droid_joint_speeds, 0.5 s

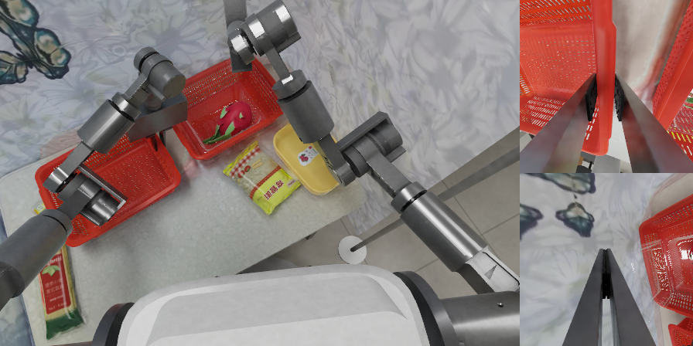R joints 166 -115 -108 -56 -14 85 117, 722 0 349, 80 1 -60, -60 -2 -80, 0. L joints -135 -95 140 -73 -31 120 -79, 529 254 97, -14 19 -97, 45 -86 -23, 17. Camera 67 10 997, 35 -4 -93, -11 -99 0

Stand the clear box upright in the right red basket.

[0.00, 0.00, 0.00, 0.00, 0.00, 0.00, 0.00, 1.00, 0.14, -0.03, 0.23, -0.38, 0.00, 0.15, 0.10, 0.90]
